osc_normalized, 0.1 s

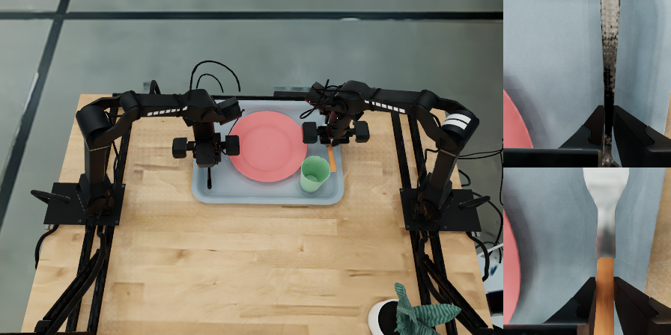R 197 -203 55, -2 0 -100, 4 -100 0, 12. L 138 161 49, -22 -1 -98, -8 100 1, 5. Camera -318 30 1043, 40 0 -92, 2 -100 0

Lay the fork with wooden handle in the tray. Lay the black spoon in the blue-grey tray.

[0.016, 0.021, -0.026, 0.005, -0.006, -0.002, 1.00, 0.022, -0.005, -0.020, -0.002, 0.002, -0.006, 1.00]
